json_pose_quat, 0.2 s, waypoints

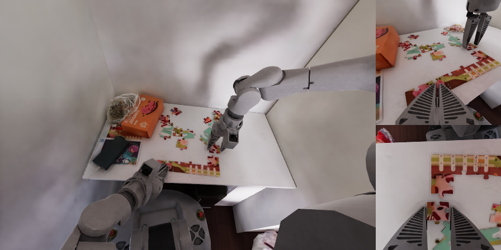R 368 -280 20, -1 0 -100, 24 97 0, 57. L 302 -35 18, 59 -50 -64, -65 -76 0, 5. Base. Head -14 52. Camera 53 9 625, 59 -23 -77, -19 -97 15
{"right": {"position": [0.368, -0.280, 0.020], "rotation": [0.003, -0.121, -0.993, 0.001], "gripper": 0.057}, "left": {"position": [0.302, -0.035, 0.018], "rotation": [0.145, 0.849, -0.315, 0.399], "gripper": 0.005}, "base": [0.000, 0.000, 0.000], "head": [-0.242, 0.906]}

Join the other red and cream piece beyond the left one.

{"right": {"position": [0.368, -0.280, 0.016], "rotation": [0.001, -0.125, -0.992, 0.002], "gripper": 0.056}, "left": {"position": [0.303, -0.034, 0.018], "rotation": [0.147, 0.849, -0.316, 0.398]}, "head": [-0.242, 0.900]}
